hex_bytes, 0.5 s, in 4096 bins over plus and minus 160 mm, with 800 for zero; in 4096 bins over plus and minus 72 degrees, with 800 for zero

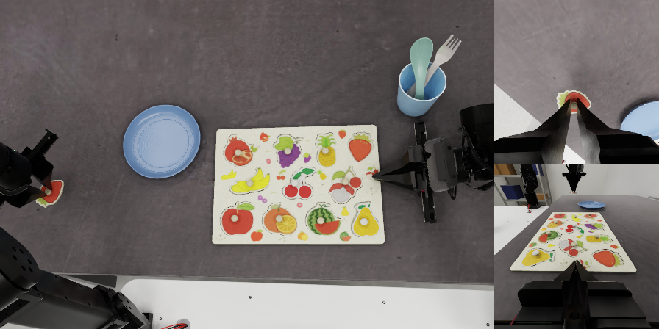R 123 829 264, -93 37 1, 2 0 100, 0. L -461 778 250, 0 100 -1, 57 0 82, 11. Camera 842, -12 93 34, 99 13 0

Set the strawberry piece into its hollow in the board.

7FF8008007FF8017FFFFF800800800800800800FFF
